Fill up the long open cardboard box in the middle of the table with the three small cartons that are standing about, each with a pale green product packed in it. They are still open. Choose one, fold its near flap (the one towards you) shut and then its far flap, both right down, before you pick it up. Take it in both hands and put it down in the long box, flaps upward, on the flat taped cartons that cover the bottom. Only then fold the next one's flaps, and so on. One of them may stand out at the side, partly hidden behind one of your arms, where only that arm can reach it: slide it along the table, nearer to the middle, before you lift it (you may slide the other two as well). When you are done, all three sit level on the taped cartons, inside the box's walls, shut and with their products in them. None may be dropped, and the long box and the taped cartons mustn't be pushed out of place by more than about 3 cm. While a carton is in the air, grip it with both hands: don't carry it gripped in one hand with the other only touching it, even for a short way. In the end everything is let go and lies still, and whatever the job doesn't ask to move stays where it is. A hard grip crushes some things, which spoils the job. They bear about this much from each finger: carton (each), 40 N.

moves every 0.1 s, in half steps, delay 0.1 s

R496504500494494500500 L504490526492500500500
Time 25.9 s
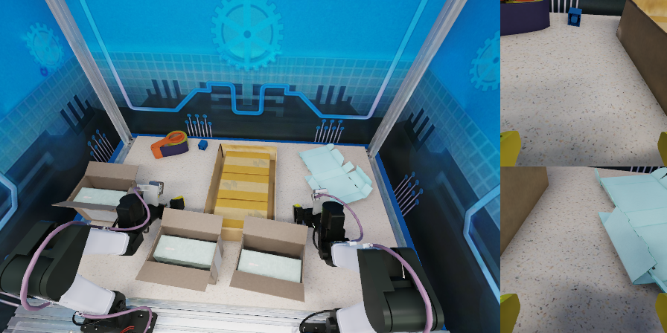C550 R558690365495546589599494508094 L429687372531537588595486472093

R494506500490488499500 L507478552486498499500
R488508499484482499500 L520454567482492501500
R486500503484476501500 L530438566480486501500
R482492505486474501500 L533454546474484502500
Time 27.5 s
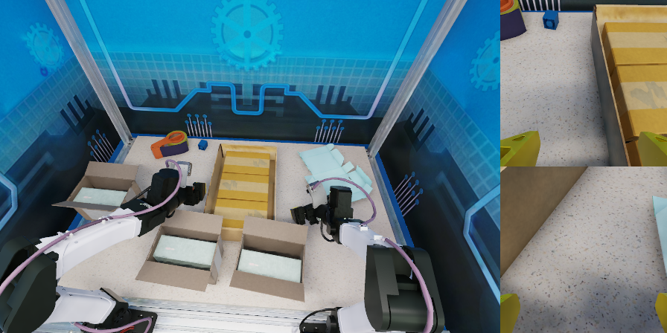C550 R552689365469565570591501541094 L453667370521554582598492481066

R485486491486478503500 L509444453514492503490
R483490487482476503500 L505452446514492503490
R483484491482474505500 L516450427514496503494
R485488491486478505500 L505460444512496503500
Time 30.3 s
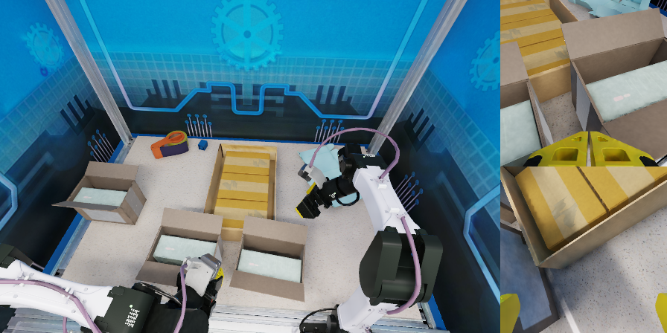C550 R542664350439578514553526581094 L484660297552545572583495444001

R463490444483476511500 L512486463514496495500
R462500438481476511500 L518490461514496493500
R458508432479472509500 L529498442516500495500
R464508440479478509500 L520492463514498495500
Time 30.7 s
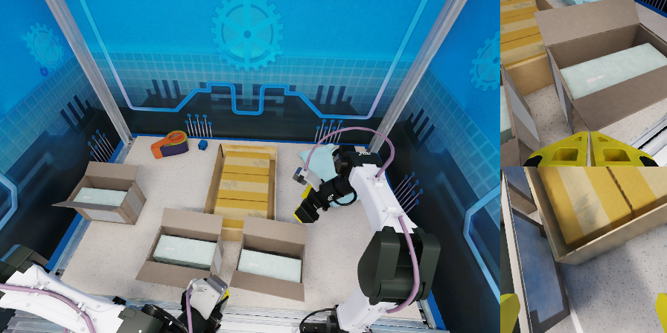C550 R538663346438578506544528586094 L488664287555544571580498440001

R470520432477478509500 L525502478512496495500
R474532425475478510500 L531514490512494495500
R473538419472476508500 L543526485510496497500
R474524433476480507500 L537512486508496492500
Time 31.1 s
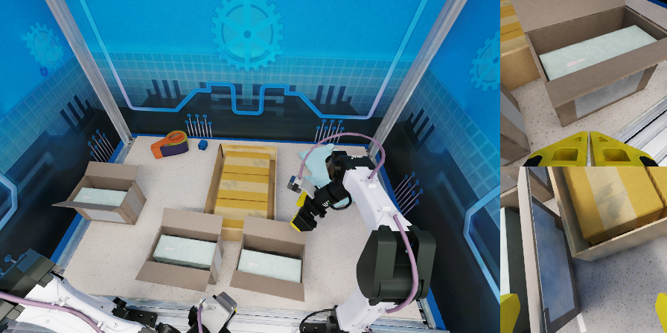C550 R535668340438578496535532588094 L492670282554544572579503439001

R480514441478482507500 L536500500503494488500
R485512443478484507500 L533494510501494488500
R486514441476486507500 L531498518501494490500
R486514441476486507500 L529502520502494494500
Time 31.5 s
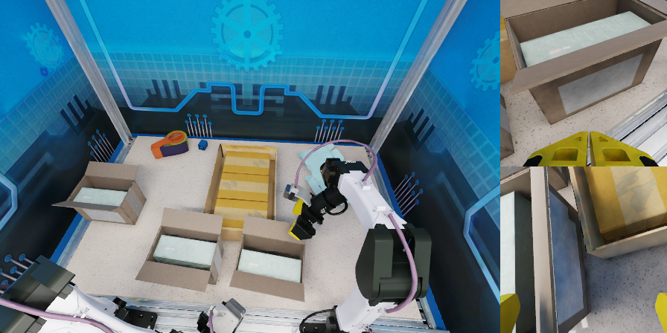C550 R534671335438578489528535590094 L496675281553544572580503440001

R489510445478488507500 L523504517
R489506449478490507500 L519508513
R489504451478492507500 L517506511502498500500
R487502453478492507500 L513510511
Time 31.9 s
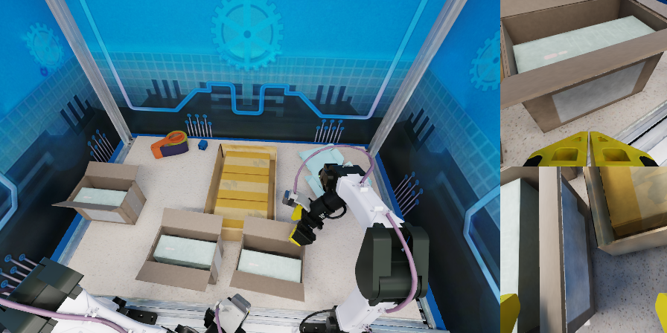C550 R534674332438577485524536590094 L499676284553543573581500441001

R487502453478492505500 L511512513502498504500
R487500453478492505500 L511512511
R489498457478492505500 L509508510
R492496458478494505500 L506504506
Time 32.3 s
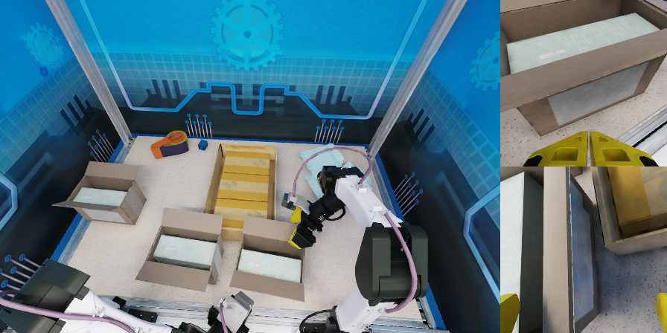C550 R533675331438577483522537590094 L500678285552543574582500442001

R492496460478496505500 L502500506
R492496460478496505500 L500500506
R492496460478496505500 L500500506
R492494462478498505500 L500500506
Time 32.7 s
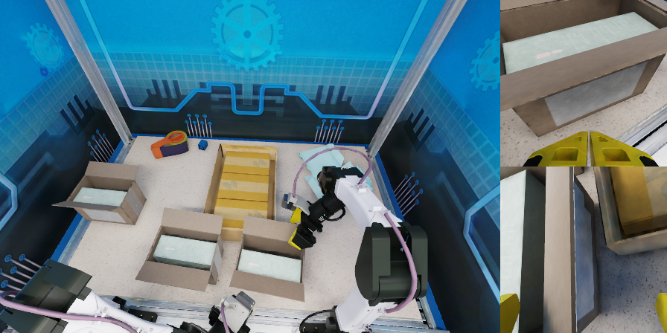C550 R533675330438577482520537590094 L501678285552543573581500442001

R492494464480498505500 L500500506
R492492472484500505500 L500500504
R493492480488500505500
R493492488492500502500
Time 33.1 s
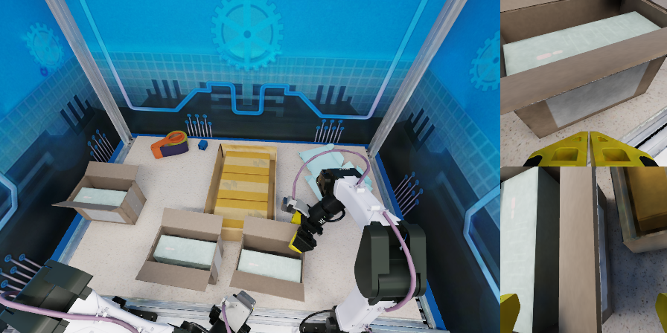C550 R533675327438575477519543588094 L501679286552544574581502442001

R496496494
hold
hold
R500500504
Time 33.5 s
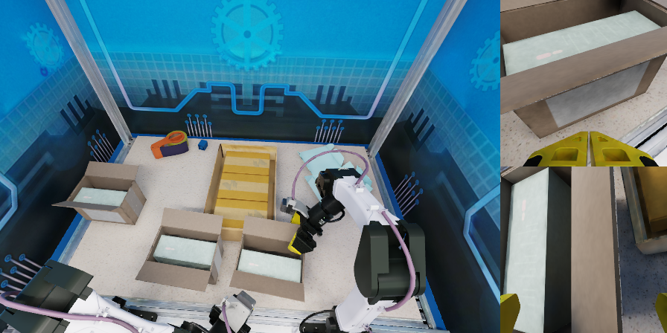C550 R532675325437573474518546587094 L501679286552544574581502442001

R502500504
R502500504
R502500504
R500500504
R502500504
R500500504
R500500504
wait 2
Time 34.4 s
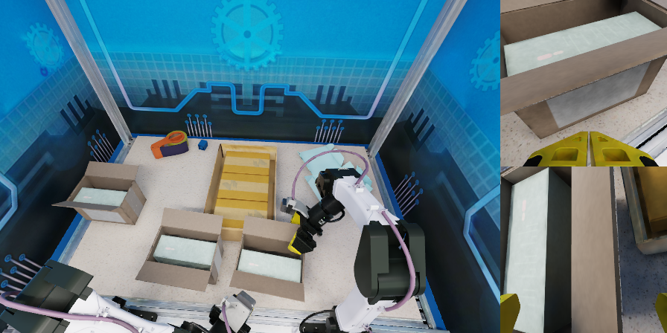C550 R532675325437573474518547587094 L501679286552543574581502442001

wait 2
R500498502508500500500 L503496512
R500496500516500497500 L505492524498498500500
R500494500520500497500 L506464526494498502500
R500494498526500496500 L505436520488502507500
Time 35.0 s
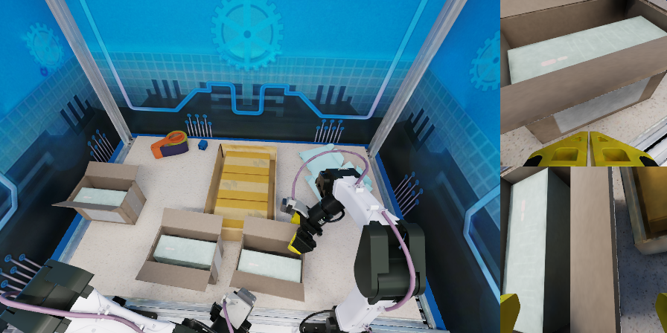C550 R532675325437573475518546587094 L501678289550543576583503444001

R500492496524500497500 L508428506486506505500
R502494496526500494500 L505424522483508509500
R502496498526500492500 L500438540479508515500
R502500498522500493500 L496458538481508519500
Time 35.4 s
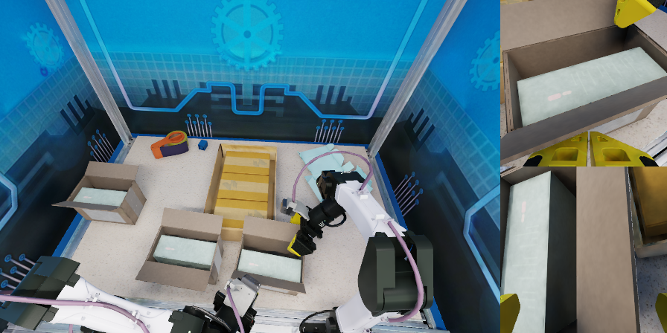C550 R531673325437575481519538590094 L503668293548545575584500446001

R504498500524500493500 L501478544479510519500
R504500502526500492500 L503496548477512519500
R504500502524500493500 L504500538477514515500
R504498502528500492500 L506512532477514513500
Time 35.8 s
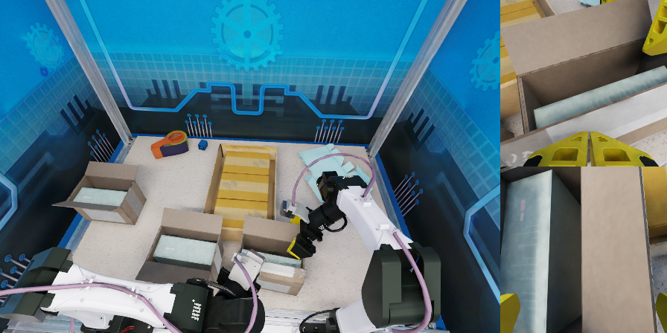C550 R531673324438577486519532593094 L504665304543554573585502448001

R504498502528500492500 L509530519477516513500
R504498502531500490500 L508538506475516516500
R504496504533500490500 L508540498477514515500
R504498506533500490500 L507538486479514513500
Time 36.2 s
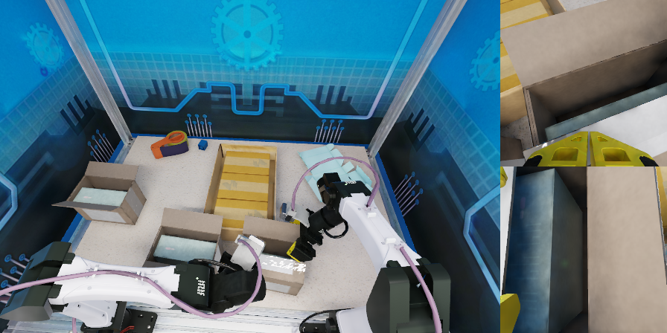C550 R531672323439579493519523596094 L504669311540562568585503447001

R504498506534500492500 L505536480479514513500
R504490504528502492500 L499536480481512513500
R504478502524502493500 L497538478483510513500
R501462488518502495500 L491546477483510515500
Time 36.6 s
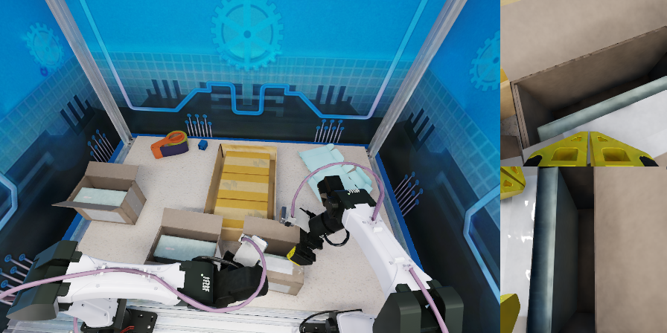C550 R531670321441581501519513597094 L504672311539566565584504446001

R498448474512502495500 L486554475483512519500
R491448452510510495500 L486554475483512519500
R486454435508518496500 L486554475483512519500
R486480427502526498492 L486554475483510519500
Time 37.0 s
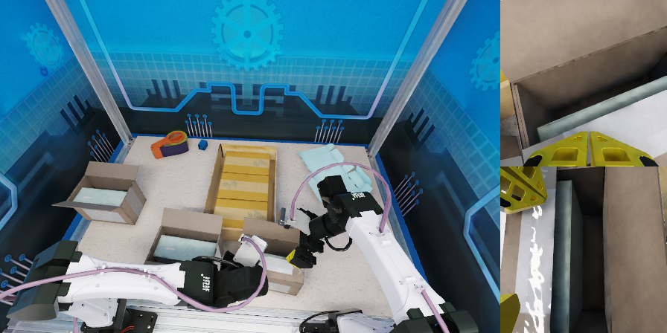C550 R529665318442581504519509598094 L504672311539566565584504446001

R490508426494532498492 L486554475483510519500
R491542444494542496500 L486554475483510519500
R488556465504550494500 L486554475483512519500
R494548494510548493500 L482524473483512519515
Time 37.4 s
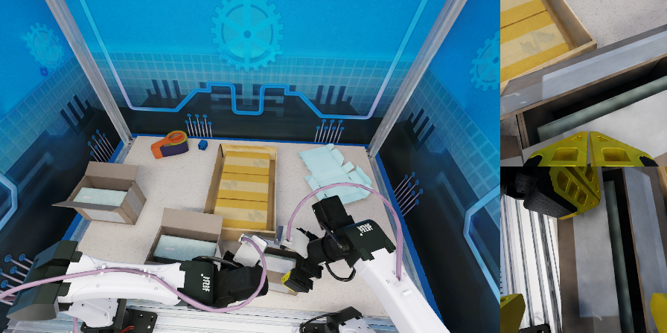C550 R526664304442581506527512596086 L504672311539566565584504446001

R497528524512546495500 L480494473483512519515
R499516544512544497500 L478464471483512517508
R499512544514532499500 L482464471483510513500
R500520532512528497500 L483470447487496511520
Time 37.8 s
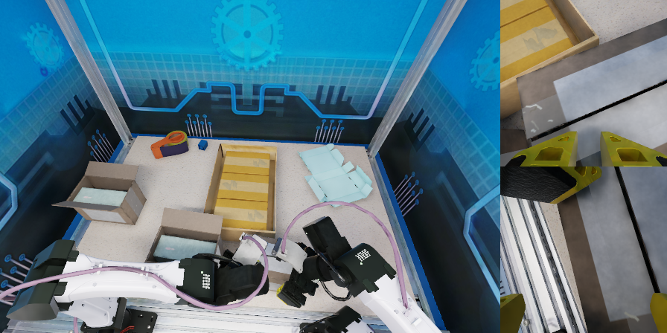C550 R525671298448585513544513589086 L503670310536569563583507445015

R504530526510528495500 L479484419489482513520
R507530524508524494500 L482492427491482511511
R511538517504522492500 L470522432497472516520
R517546511497520490500 L453540443503460520519
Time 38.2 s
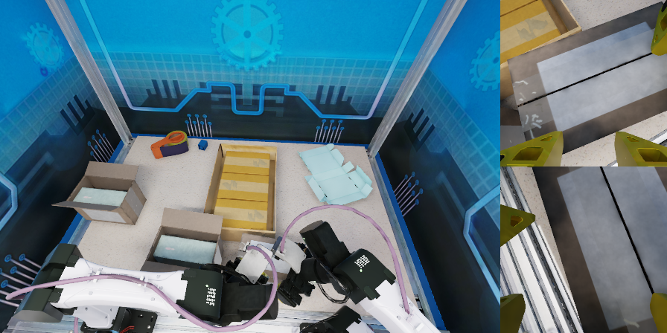C550 R524672299449584519550512586086 L504666300533572561585506447040

R516548507499516488500 L457532458505464518510
R518552505497516488500 L458544470505462512520
R520556503495518486500 L453554493504456508520
R524526499493516484500 L467552510504470500529
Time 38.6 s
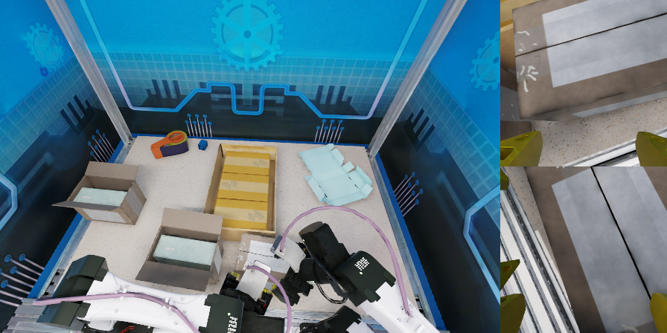C550 R524672300448583522553511584086 L501674294517573567592513462068

R528496492491514485500 L477546517504488496519
R530466492493512484500 L483534525501502490510
R530462492495510486500 L493520520501506488500
R536464500506514492500 L507494524505518478500
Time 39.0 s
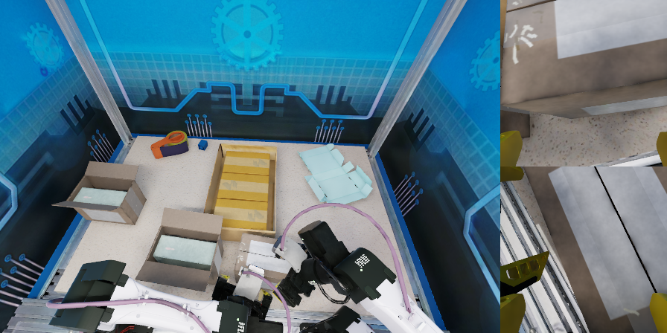C550 R526670298453586518556513582086 L498684296511572569594515469091

R546474505514518493500 L517478521510530469500
R556482507515520491500 L513474517516530469500
R561480510522522493500 L517468515520524469500
R559484511524520493500 L536468504516516473500
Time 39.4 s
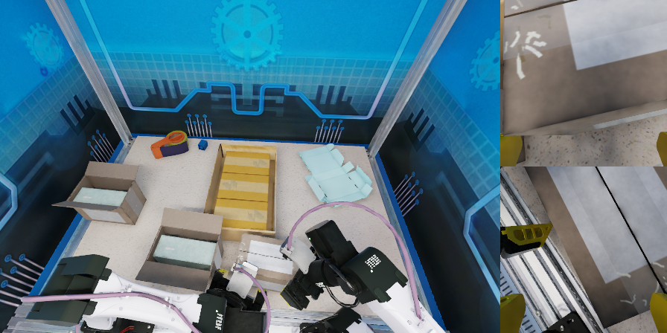C550 R530669296458589517561514578086 L497686299523568569592509461092

R558490507523518491500 L548472495509508479500
R556500503523516491500 L555472487505500484500
R554510499521516489500 L559478482501494490500
R550526497519514487505 L559486478500492492500
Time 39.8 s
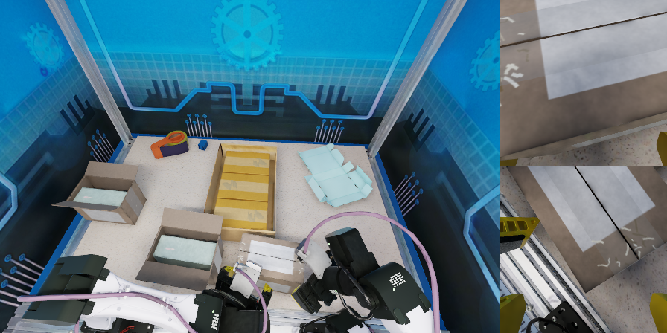C550 R539667295461588529570507571086 L503683300533560573591502458092

R546540497515514487505 L547490477498490496500
R539546508515512489505 L527494480498490500500
R529548516515512491500 L515498483498492502500
R516548527516506495500 L492504492495506510500
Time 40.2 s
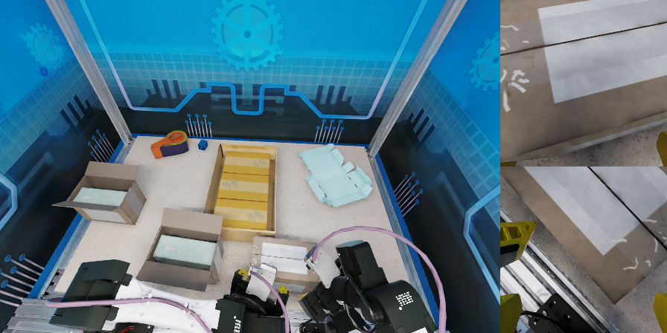C550 R545673292467589532575504566091 L512682298532559574592498462092

R504544538518504499500 L476512501491520517500
R495534552524504505500 L472514506485532519500
R486528561531502510500 L474512504479542517500
R483516559537502514500 L488498503477546511500
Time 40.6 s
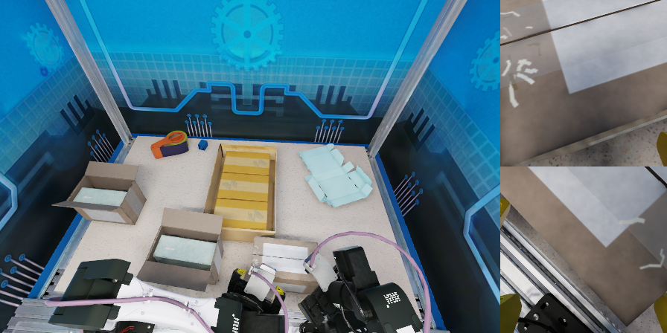C550 R546682292469590530576506564092 L509685300531563571590506456092

R483508557539500516500 L498498494474550508500
R487496551541500516500 L501502490473552510500
R489492547539500514500 L499508486473554510500
R492492541533498508500 L499506486473554510500
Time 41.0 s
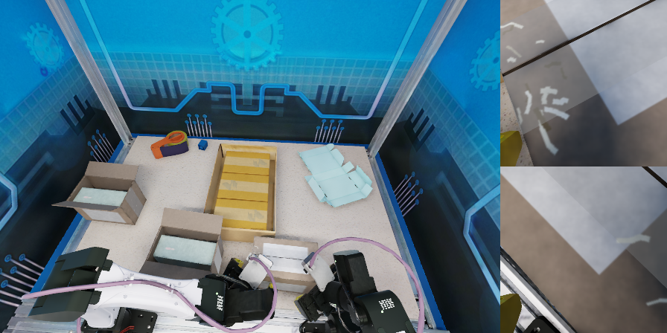C550 R544686295464585537577505564092 L506686304537571559580507441092

R494492536528498504500 L495506484472554508500
R496492534524498503500 L501500480478544503500
R498490534524500503500 L504496474484532499500
R494474538522500503500 L513476475488522497500
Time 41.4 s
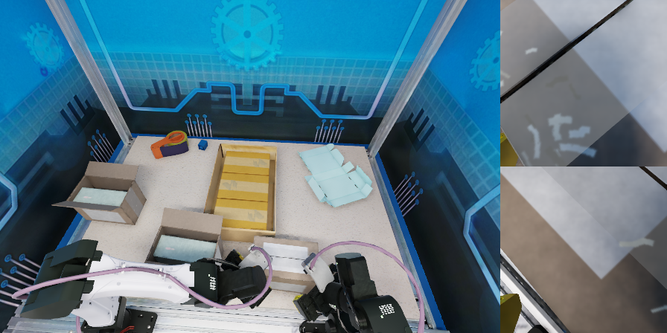C550 R544687295461583540576505564092 L505688306541579546569506428092

R491458543522500501500 L517458481490516493500
R491458543522500501500 L515456483490512493500
R495460542524502501500 L513458485490510493500
R501466544526506502500 L507468482490510495500
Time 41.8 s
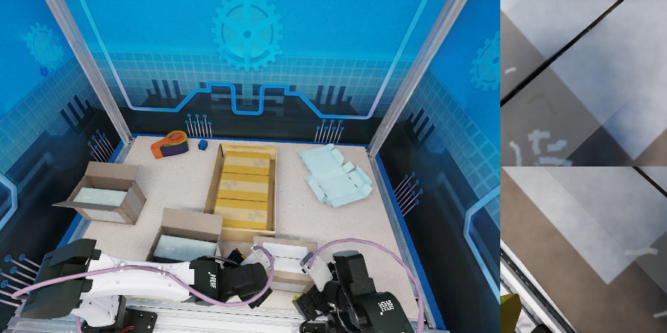C550 R542685295460584538575506566092 L506686305543579543565506425092

R501468544526506502500 L503474482490510495500
R501468542526506500500 L503474482490510495500
R501468542526506500500 L505474482492508492500
R500470540524506501500 L505474486492508494500
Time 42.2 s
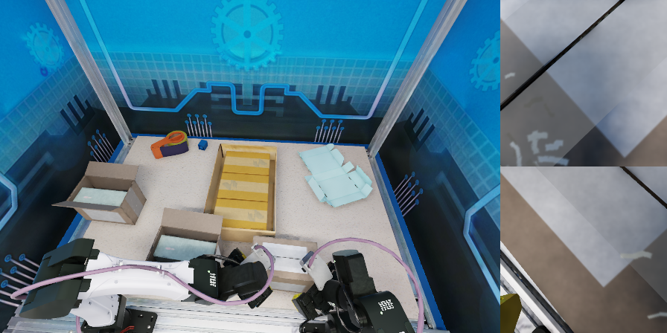C550 R542685296460583539575505566092 L506686305543580541564505424092

R500476532520504501500 L505482490494506494500
R499484522514502501500 L504494492
R501490512508500502500 L500502496
R500496506 L498504498
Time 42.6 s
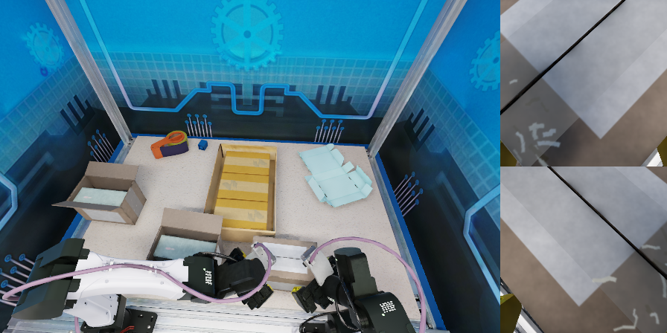C550 R543682300461580547577500564092 L507682303547580537562500422092

L498504500
L498504502
L498504502
R498500496 L498504502
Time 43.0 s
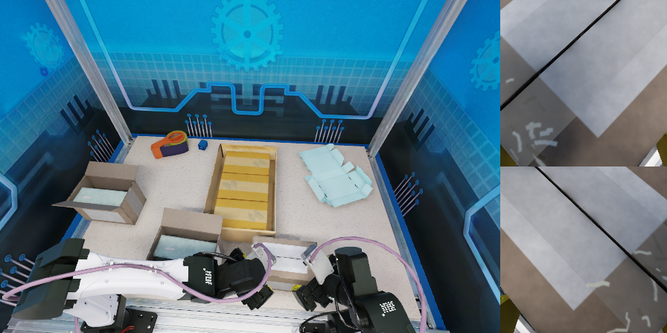C550 R543681301461579548577499564092 L507682303547580537562500421092

R496500496 L498504502
R496500494 L498504502
R498502496
R498502496 L498504500
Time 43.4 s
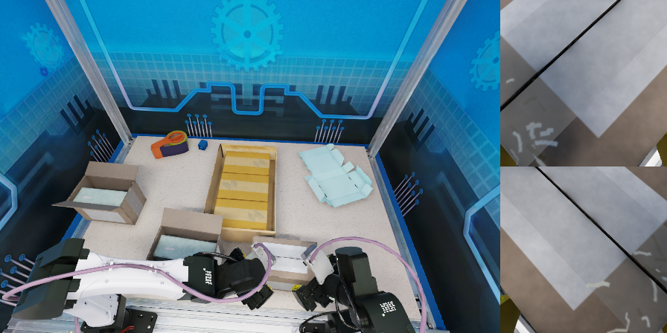C550 R543681301461579548577499564092 L507682303547580537562500421092

R498502496 L498504500
R498502496
R498502496
R500502496
hold
hold
R500502496
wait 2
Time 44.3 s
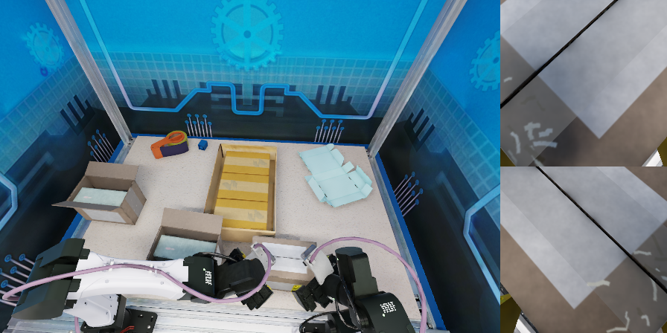C550 R542681301460578548576499565092 L507683303547580537562500421092

hold
R492498498500498502495 L516488501502502492495
R486496501500496506495 L530480498501506488495
R482494503502494508500 L538474498501508484500
R484494503502496508500 L534476498499508486500
R482492505503496510495 L542472497499510482495
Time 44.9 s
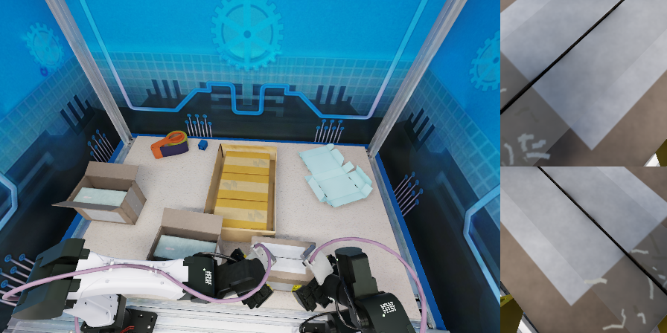C550 R542681301460578548576499565088 L507683303548580537562500421088

R478492505503494512495 L548468495499512478495
R474490506503492512495 L554464493499512476495
R472488506503490514500 L560462490498514474500
R470488506505488516500 L563458488498514472500
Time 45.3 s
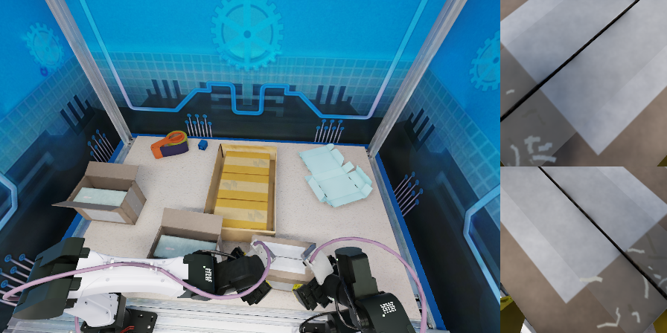C550 R542681301460578548576499564083 L507683305547580538562500422082

R466486506505488516500 L569454486498516470500
R464486506505486518500 L573452486498516468500
R464486506505486518500 L573452486498516468500
R466486506505486516500 L573452484498516466500
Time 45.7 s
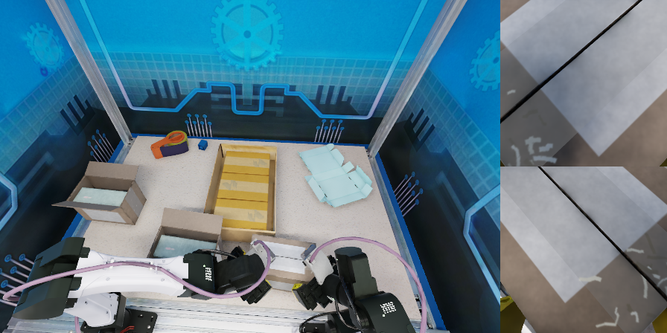C550 R542681301460578548577500564082 L507683305547580538562501421082

R466486506505486516495 L573452484498516466495
R466486506505486516495 L573452484498516466495
R464486506505486518495 L575452482498516466495
R462486506505484518495 L575452480498518466495
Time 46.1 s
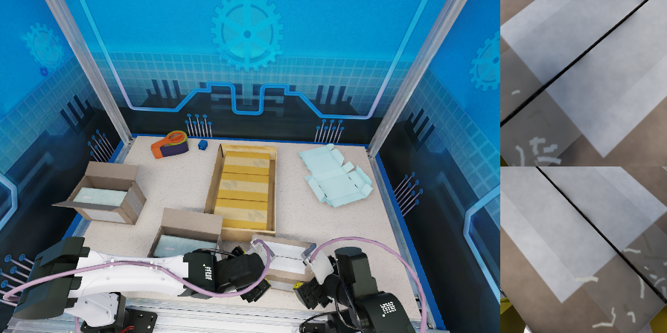C550 R542681301461578548577499564078 L507683306547580538562501422077

R462486504505484518495 L575452480496518466495
R462486504505484518495 L575452478496518466495
R462486504505484518508 L577452477496518466508
R462486504505484518500 L577452477496516466500
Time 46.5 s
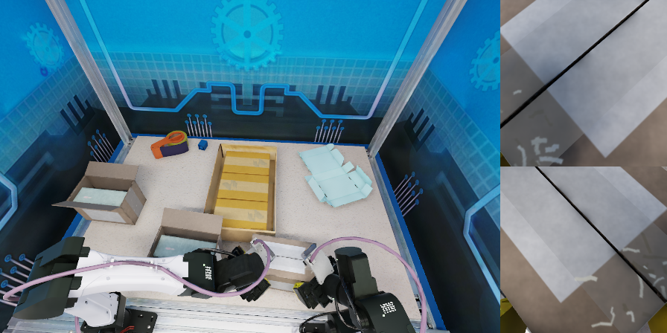C550 R543681301461578549577499563077 L507683306547580538562501422076

R462486504505484518500 L577452477496516466500
R462486504505484518500 L577452477496516466500
R462486504505484518500 L577452477496516466500
R462486504505484518500 L577452477496516466500
R462486504505484518500 L577452477496516466500
R462486504505484518500 L577452477496516466500
R462486504505484518500 L577452477496516466500
R462476502503484518500 L573442478496516468500
R462468500503484518500 L569434478496516470500
R464450500503484518500 L567418478496516470500
R464434500503484518500 L565400480496516472500
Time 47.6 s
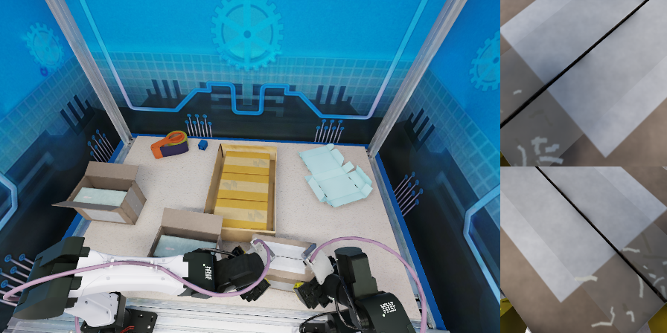C550 R543681301461579548577499563077 L507683306547580538562502421076

R466422502503486516507 L559386482498514474500
R470424504503488514500 L553374487498512474507
R470420506501486514500 L553362489498512472500
R470416508501486514500 L554354491500512470500
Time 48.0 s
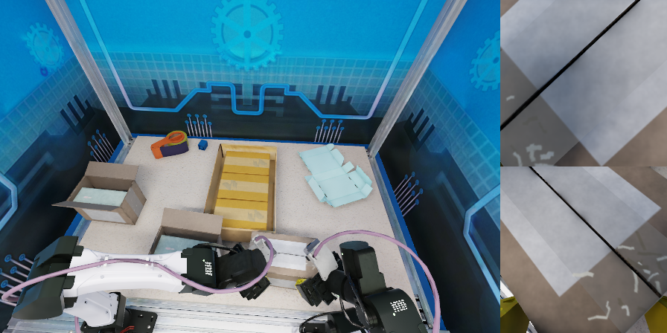C550 R542671301461578549577499564076 L506677306544581537561503421075

R471410512501486514500 L556346495500514470500
R471410512501486514500 L556346497500514470500
R469406520503486516500 L564336502502514464500
R469436516501486514500 L564366496500512464500
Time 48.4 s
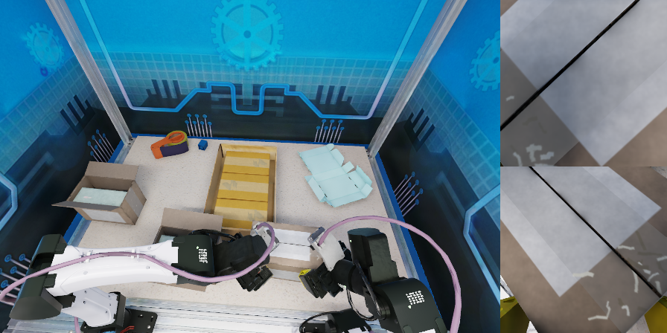C550 R543657303461577550577498563075 L507663308544581539561504421074

R469438520501486514500 L572362500499512458500
R471466512499486514500 L572390492500514460500
R470476508499486514500 L574402490500514460500
R470492504499486514500 L573424484498514462500
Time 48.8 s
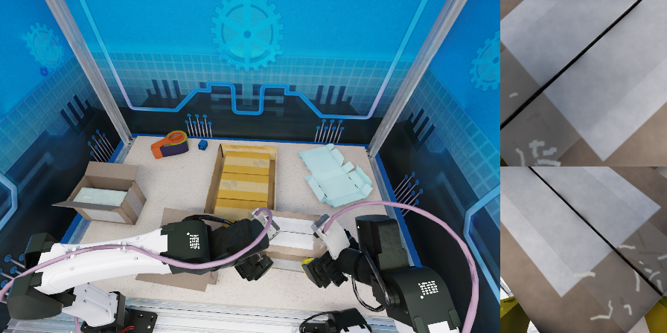C550 R543648306461576552578497563075 L507653310546580540562504422074

R468494500499484514500 L571430482498514464500
R468494500499484514500 L571430482498514464500
R468494502499484514500 L571430482498514464500
R468494502499484514500 L573430482498514464500
R468494502499484514500 L571430482498514464500
R465490514501486514500 L570432490498516464507
R461488526503486514500 L566432496498518464500
R455484547503486514500 L561432512500520466500
